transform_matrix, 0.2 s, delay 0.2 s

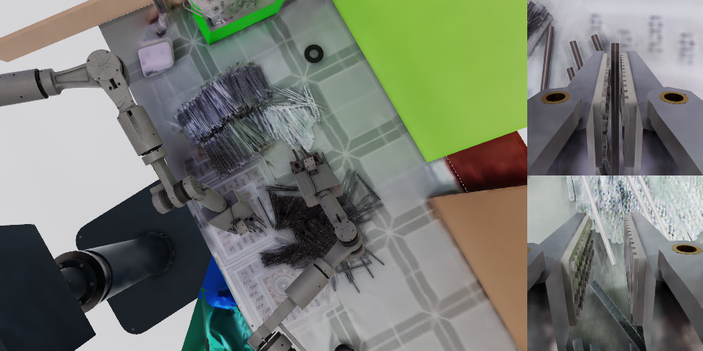R 642 -22 27, 15 69 -71, 98 -21 0, 15. L 407 -124 47, 12 -42 -90, -99 -1 -13, 5. Camera 466 -110 1049, 5 9 -99, 84 -54 -1
right matrix: 0.150 0.977 0.150 0.642 0.694 -0.212 0.688 -0.022 0.704 0.001 -0.710 0.027; gripper: 0.015
left matrix: -0.049 -0.991 0.123 0.407 -0.908 -0.008 -0.418 -0.124 0.416 -0.132 -0.900 0.047; gripper: 0.005

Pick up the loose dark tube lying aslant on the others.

right matrix: 0.144 0.979 0.143 0.641 0.696 -0.203 0.689 -0.023 0.704 0.000 -0.711 0.023; gripper: 0.017
left matrix: -0.050 -0.991 0.126 0.408 -0.907 -0.007 -0.421 -0.124 0.418 -0.135 -0.898 0.053; gripper: 0.000
